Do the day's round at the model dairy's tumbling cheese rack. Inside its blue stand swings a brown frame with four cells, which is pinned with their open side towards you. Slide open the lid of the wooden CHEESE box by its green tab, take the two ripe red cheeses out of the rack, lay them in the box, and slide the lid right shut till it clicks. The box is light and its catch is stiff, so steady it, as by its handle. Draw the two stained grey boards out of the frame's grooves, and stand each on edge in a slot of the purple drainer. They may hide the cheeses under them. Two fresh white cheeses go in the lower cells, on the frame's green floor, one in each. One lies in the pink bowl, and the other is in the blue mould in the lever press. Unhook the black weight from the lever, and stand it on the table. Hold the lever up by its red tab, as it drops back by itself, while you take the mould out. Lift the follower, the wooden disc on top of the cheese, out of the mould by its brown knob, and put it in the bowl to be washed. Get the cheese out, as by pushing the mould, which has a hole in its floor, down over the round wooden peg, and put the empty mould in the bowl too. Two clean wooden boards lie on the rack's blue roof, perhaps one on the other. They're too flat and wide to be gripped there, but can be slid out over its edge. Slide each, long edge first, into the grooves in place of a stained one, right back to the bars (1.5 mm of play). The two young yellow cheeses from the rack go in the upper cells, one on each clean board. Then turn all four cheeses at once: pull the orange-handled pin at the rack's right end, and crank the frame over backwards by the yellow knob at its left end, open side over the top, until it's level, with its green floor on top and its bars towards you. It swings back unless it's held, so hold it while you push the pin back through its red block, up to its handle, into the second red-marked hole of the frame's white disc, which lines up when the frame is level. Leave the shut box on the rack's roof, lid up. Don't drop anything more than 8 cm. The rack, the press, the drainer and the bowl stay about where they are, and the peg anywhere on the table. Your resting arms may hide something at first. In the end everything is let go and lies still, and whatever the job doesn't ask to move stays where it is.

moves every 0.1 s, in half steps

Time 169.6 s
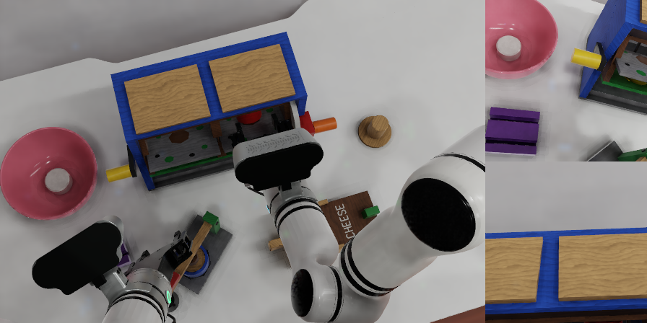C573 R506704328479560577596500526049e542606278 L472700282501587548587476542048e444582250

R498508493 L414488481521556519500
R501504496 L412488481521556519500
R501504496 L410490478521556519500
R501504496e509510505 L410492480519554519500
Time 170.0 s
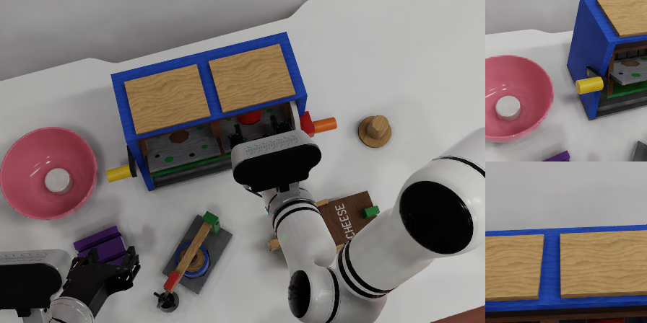C573 R506704328479560577596500526049e542607278 L456698280514579559599485497048e424583233

R501504496e509512505 L413492477517550518500
L428492482516542516500
R499496504 L439498481512534514500
R499498502 L459498485509526511500
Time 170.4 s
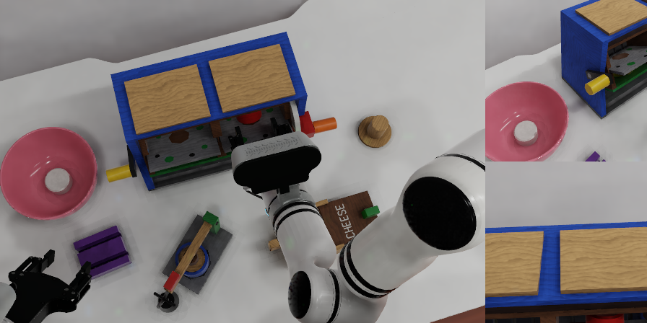C573 R506705327479560577597500526049e543608278 L443696277524574563595497468048e416582217

R500500500 L472498489505518510500
L487498496503510505500
L494500498
hold
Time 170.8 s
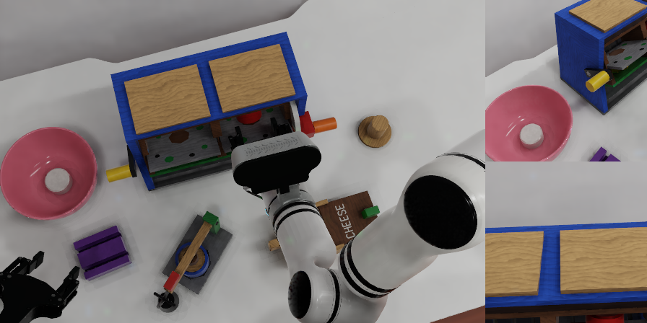C573 R506705327479560577597500526049e543608279 L440696276525574563593500462048e416582216

hold
hold
R495508515
R491518529
R491528537
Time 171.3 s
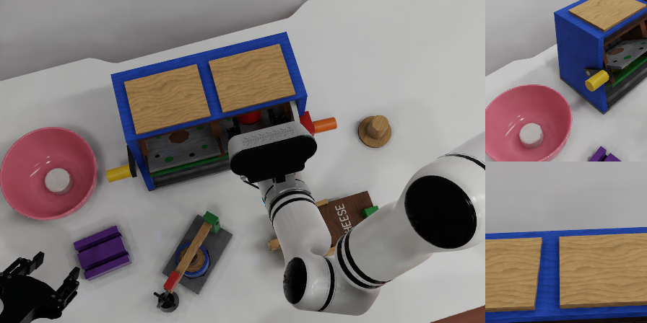C573 R505706332479560578597500526049e544610279 L440696276525574562593500462048e416582216

R489534536
R492526527
R493520515
R496512505498500499477e508518500
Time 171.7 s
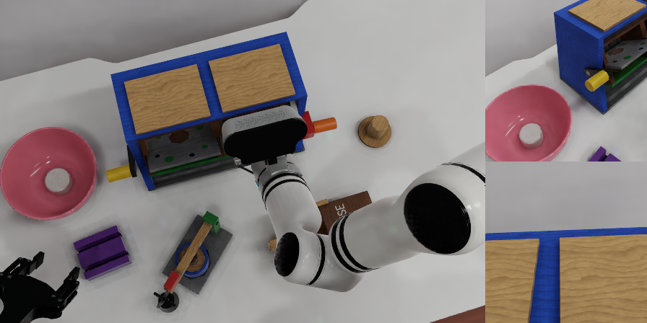C573 R503710338479560577597500526045e545614278 L440696276526574562593500462048e416582216

R501506498500502500477e508512502
R503504499500502500487
R501504498500500500488
R501502498500500500488
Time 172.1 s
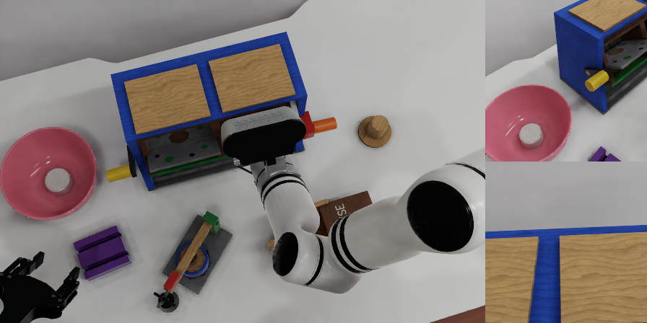C573 R503711338480560578597500525040e546615279 L440696276526574562593500462048e416582216

R501502498498500499488
hold
hold
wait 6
R503492484
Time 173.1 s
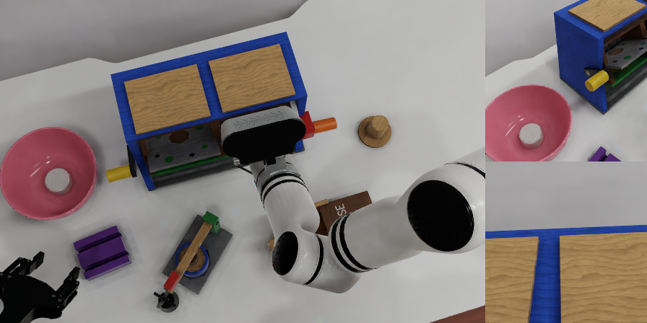C573 R503711338480560578597500525040e546615279 L440696276526574562593500462048e416582216

R507484471
R509474457
R512466449
R516460448492510504490
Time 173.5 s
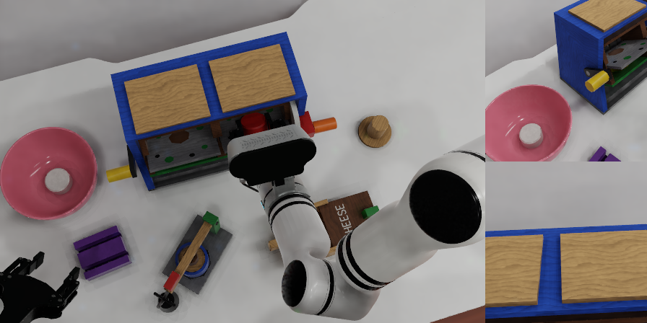C573 R505705328481561577597501524040e545609280 L440696276526574562593500462048e416582216

R521454452484522510490e509454518
R525452462474536515490e521448526
R529454469467548517490
R530474470467552517490
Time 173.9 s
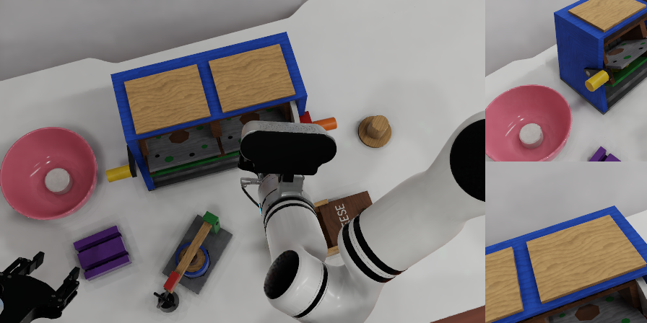C573 R510697319494574567599514494040e549600284 L440696276526574562593500462048e416582216

R532494466467550519490
R536518459465550518490
R538530459465552518490
R537540455464552520490
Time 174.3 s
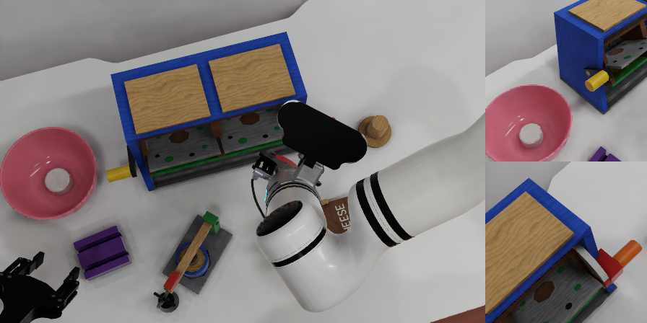C573 R516699312503587549589520459040e555598288 L440696276526574562593500462048e416582216

R537540457464550520490
R537540455463550518490
R537540457465552518490
R535538456465552518490
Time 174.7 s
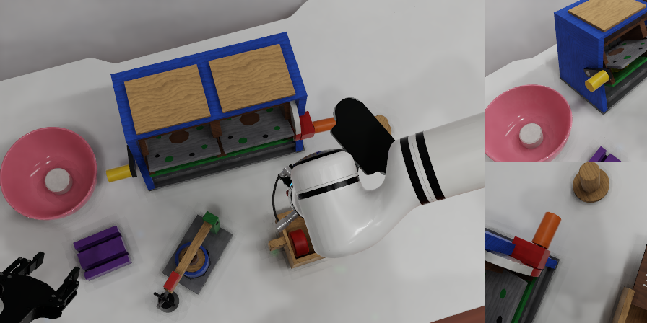C573 R524709301502598520561515422040e568604292 L440696276526574562593500462048e416582216

R535538456465550518490
R530534463470542516490e575542502
R527532467475536513490e568540498
R520542477482526509490
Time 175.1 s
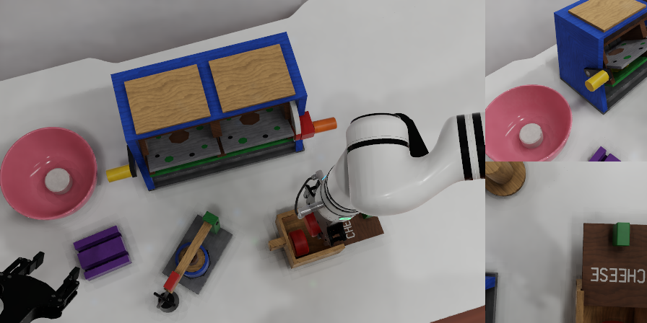C573 R529716294495600501535503406040e581611293 L440696276526574562593500462048e416582216

R511548487490514505490
R502546492495506503490
R498542493
R497532495
